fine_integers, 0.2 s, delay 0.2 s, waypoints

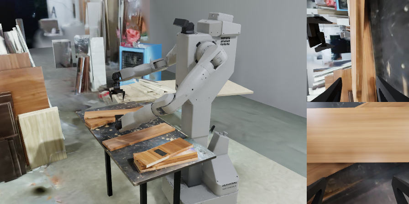R 501 -469 125, 8 52 -85, 98 -19 -2, 89. L 550 -211 65, -18 -97 -19, 3 18 -98, 46. Camera 965 1701 912, -32 -88 -34, -94 34 0
50140,-46890,12534,-20942,-17261,-5809,8929,54957,-21133,6502,-2050,-23193,19193,4551

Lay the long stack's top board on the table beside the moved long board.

50355,-46904,12114,-21154,-17299,-5815,8929,55184,-23132,6078,-2005,-23163,19311,4515
